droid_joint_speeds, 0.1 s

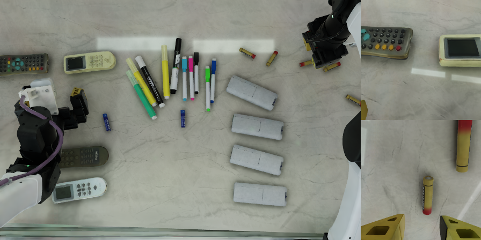R joints -1 140 127 -77 0 72, 470 -310 49, -2 0 -100, -95 -30 2, 28. L joints -6 92 22 38 -15 -7, 370 306 50, 83 16 -53, 17 -98 -4, 93. Camera 151 -1 847, 20 1 -98, 0 -100 -1

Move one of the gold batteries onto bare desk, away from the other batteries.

[0.00, -0.04, -0.26, 0.32, 0.00, 0.01, 0.70, 0.00, 0.00, 0.00, 0.00, 0.00, 0.00, 0.00]
